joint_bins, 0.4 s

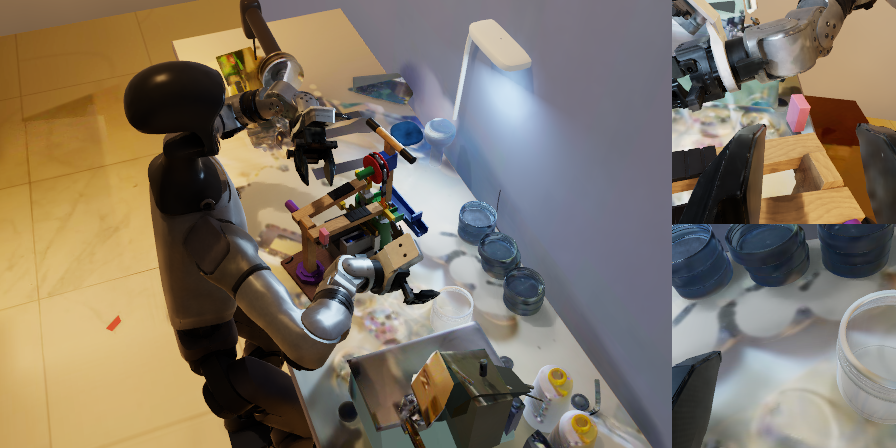R joints -54 -76 75 -29 98 -17 -48, 341 -158 105, 89 7 -45, 0 -99 -15, 80. L joints -43 59 -13 -21 -75 44 -55, 205 16 218, -16 -98 -14, -96 12 25, 37. Camera -43 -771 1028, 22 63 -75, 94 -33 0

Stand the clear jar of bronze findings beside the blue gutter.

129 142 132 130 124 125 83 255 128 128 128 128 128 128 128 118
